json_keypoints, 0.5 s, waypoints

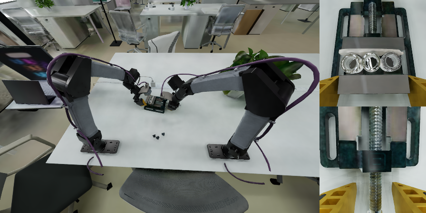R 289 -45 27, 16 35 -92, 98 -19 10, 42. L 322 120 38, -13 -63 -77, -98 20 0, 80. Camera -79 2 554, 55 4 -83, 4 -100 -2
{"right": {"points": [269.3, -87.6, 137.2, 258.2, -39.5, 23.5, 319.2, -51.1, 29.7]}, "left": {"points": [337.7, 195.2, 129.7, 272.9, 129.9, 37.8, 370.7, 109.5, 37.7]}}

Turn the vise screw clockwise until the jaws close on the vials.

{"right": {"points": [224.1, -74.7, 141.5, 271.1, -31.4, 35.0, 321.7, -46.4, 70.1]}, "left": {"points": [337.2, 193.9, 130.1, 277.2, 128.8, 37.6, 364.9, 109.4, 37.9]}}
